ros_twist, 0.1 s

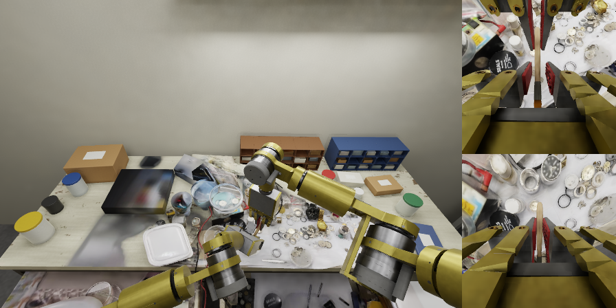R 495 -102 82, 0 0 -100, -54 -84 0, 9. L 450 -76 78, 48 -31 -82, -54 -84 -1, 22. Base. Camera 58 -2 808, 75 1 -66, 1 -100 0

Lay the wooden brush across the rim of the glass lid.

right_twist: {linear: {x: 0.000, y: 0.000, z: 0.000}, angular: {x: 0.00, y: 0.00, z: 0.00}}
right_gripper: {position: 0.006}
left_twist: {linear: {x: 0.000, y: 0.000, z: 0.000}, angular: {x: 0.00, y: 0.00, z: 0.00}}
left_gripper: {position: 0.018}
cmd_vel: {linear: {x: 0.000, y: 0.000}, angular: {z: 0.00}}
